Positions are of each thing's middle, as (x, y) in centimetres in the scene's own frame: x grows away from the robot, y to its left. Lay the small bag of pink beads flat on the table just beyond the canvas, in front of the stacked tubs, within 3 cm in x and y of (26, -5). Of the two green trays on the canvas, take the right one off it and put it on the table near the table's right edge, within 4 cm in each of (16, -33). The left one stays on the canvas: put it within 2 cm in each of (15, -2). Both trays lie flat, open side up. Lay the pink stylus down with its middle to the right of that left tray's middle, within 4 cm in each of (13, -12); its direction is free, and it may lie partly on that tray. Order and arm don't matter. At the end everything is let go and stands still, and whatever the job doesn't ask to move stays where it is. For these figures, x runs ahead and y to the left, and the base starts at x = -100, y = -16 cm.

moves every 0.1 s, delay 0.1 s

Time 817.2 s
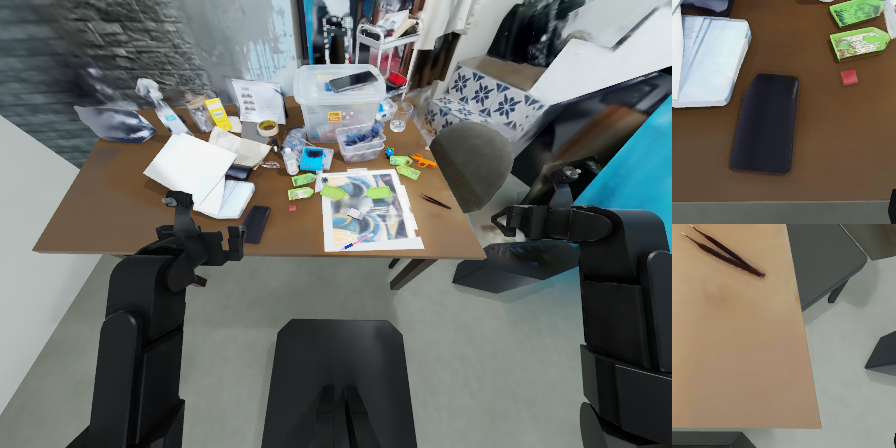C560 R608603315501582558600500498099e610590213 L436598304500564577600500499099e425600196

B519509500
B519508500
B519508500
B519508500
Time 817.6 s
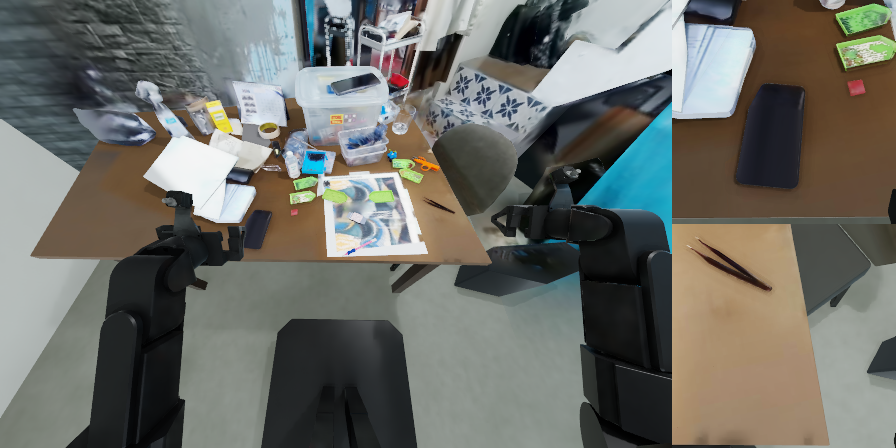C560 R608605314502582558600500497099e610592211 L436600305501564577600500498099e424602197

B519509500
B519509500
B519509500
B519509500
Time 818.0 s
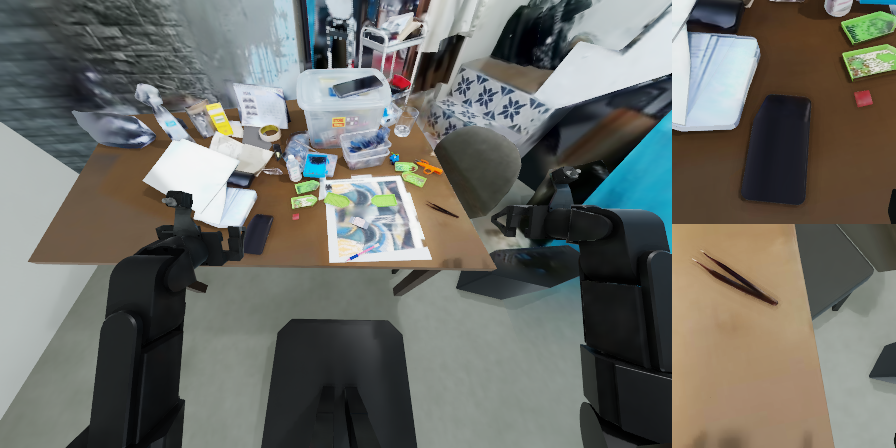C559 R610604315502582558600500497099e611591212 L437599306501564577600500498099e425600198

B519508500
B519508500
B519508500
B519509500
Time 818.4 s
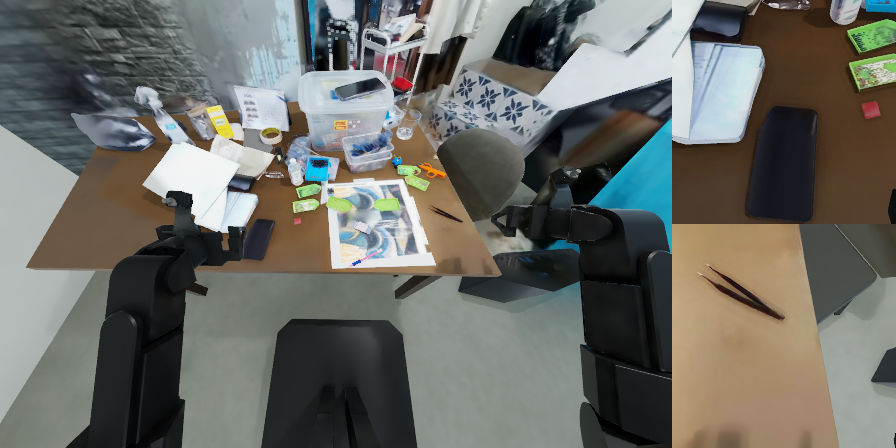C560 R608604311502582558600500496099e607591208 L435599304502564577600500497099e422600197

B519509500
B519509500
B519509500
B519509500
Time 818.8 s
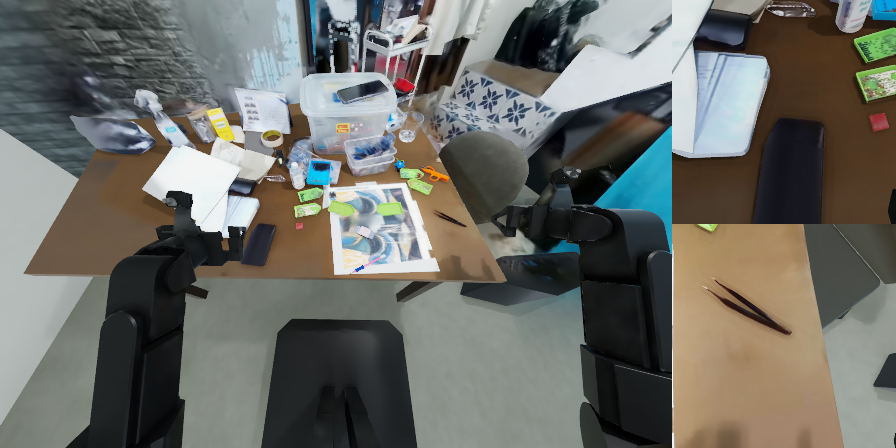C560 R608605313502582558600500497099e609592210 L436600304501564577600500498099e424602196

B519508500
B519508500
B519508500
B519509500
